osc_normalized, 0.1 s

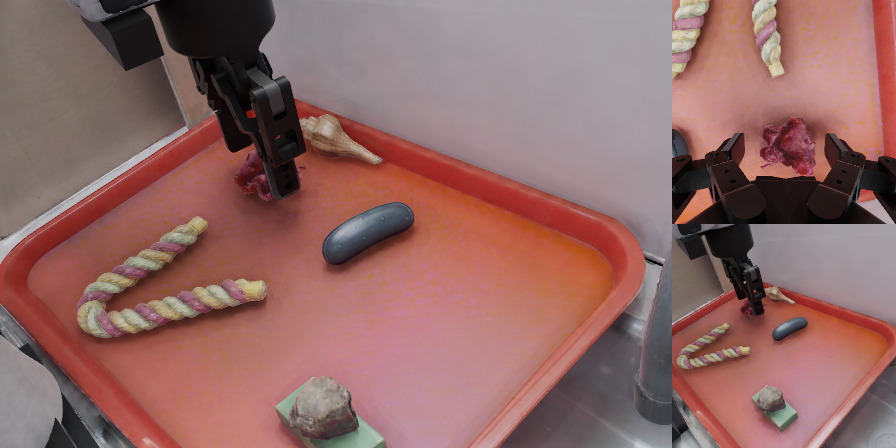R 279 69 40, -2 5 -100, 15 99 5, 72. Camera 72 -393 362, 38 68 -62, 76 -61 -21

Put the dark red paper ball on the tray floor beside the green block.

[0.002, 0.001, -0.002, 0.000, 0.000, 0.000, -0.69]
